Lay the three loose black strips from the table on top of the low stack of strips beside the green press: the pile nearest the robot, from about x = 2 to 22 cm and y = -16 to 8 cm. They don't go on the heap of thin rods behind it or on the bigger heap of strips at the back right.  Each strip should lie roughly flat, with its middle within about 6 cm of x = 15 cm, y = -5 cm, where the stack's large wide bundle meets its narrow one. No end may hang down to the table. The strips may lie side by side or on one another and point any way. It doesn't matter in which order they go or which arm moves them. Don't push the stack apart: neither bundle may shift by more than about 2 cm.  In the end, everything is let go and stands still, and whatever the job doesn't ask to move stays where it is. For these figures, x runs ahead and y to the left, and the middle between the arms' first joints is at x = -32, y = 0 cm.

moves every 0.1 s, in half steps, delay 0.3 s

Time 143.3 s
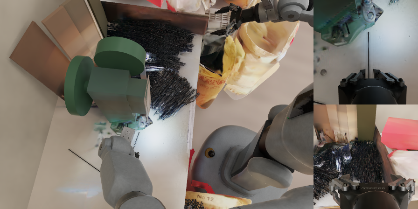C571 R555706414418554520524500597102e702660375 L475753284503599513594502466020e499606228

L500510500
L500510500
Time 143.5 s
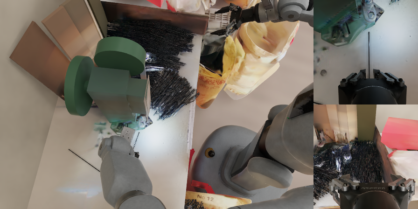C571 R555706414418554520524500597102e702660375 L475754284503599513594502466020e499607228

L500508500
L500500500
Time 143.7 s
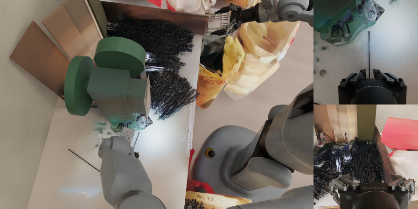C571 R555706414418554520524500597102e702660375 L475755284503599513594502466020e499607228

L500500500
hold
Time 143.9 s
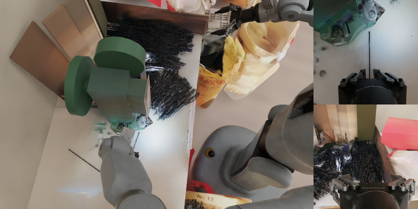C571 R555706414418554520524500597102e702660375 L474755285503599513594502467020e498608229

hold
L500504497500500500480
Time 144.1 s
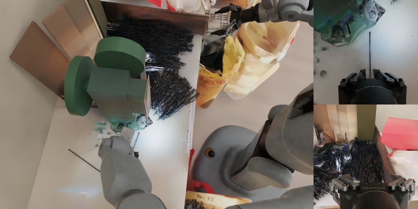C571 R555706414418554520524500597102e702660375 L474755285503599513594502466020e498608229

L500506497500500500480
L500506497500500500489
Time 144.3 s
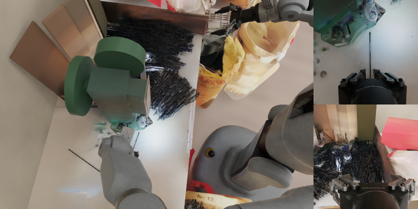C571 R555706414418554520524500597102e702660375 L474755285503599513594502466016e498608229

hold
L500490497
